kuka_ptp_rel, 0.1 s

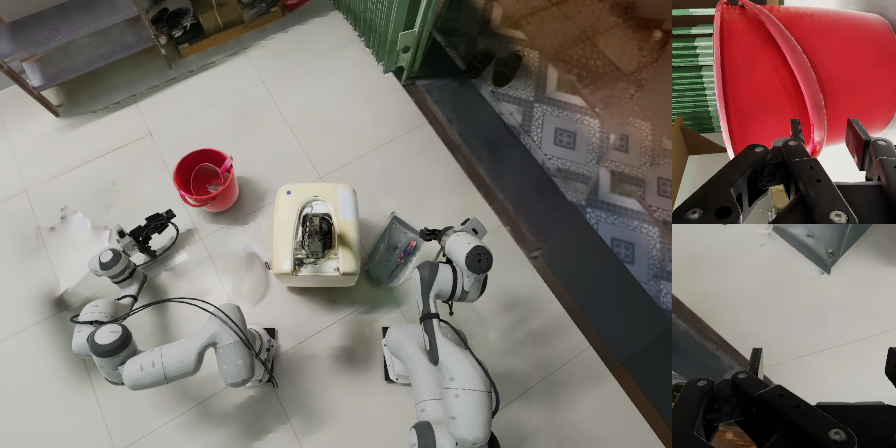R joints -5 -63 -6 -160 -3 127 -7, 354 -362 412, 49 -2 -87, -1 100 -2, 88. L joints -73 -73 121 -102 -24 119 37, 511 648 130, 69 -71 -12, -6 11 -99, 37. Camera 2 12 1564, 31 -3 -95, -1 -100 3

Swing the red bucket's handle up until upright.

L: PTP_REL {A1 -0.30, A2 -0.16, A3 -0.05, A4 0.03, A5 -0.01, A6 0.30, A7 -0.05}
